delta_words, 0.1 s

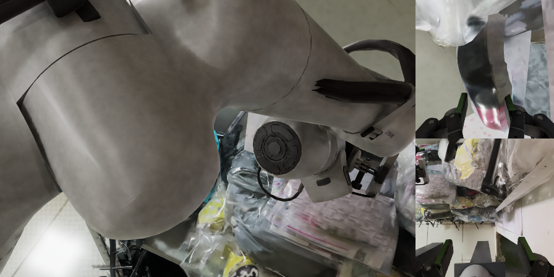R 372 450 159, 19 88 44, 92 0 -38, 91. L 256 731 552, 50 68 54, -36 73 -58, 54. Camera 1099, 0 79 61, 100 0 0

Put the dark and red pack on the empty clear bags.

L right 3 down 8 away 4 tipnear 1 cw 2 tipleft 8 open 16
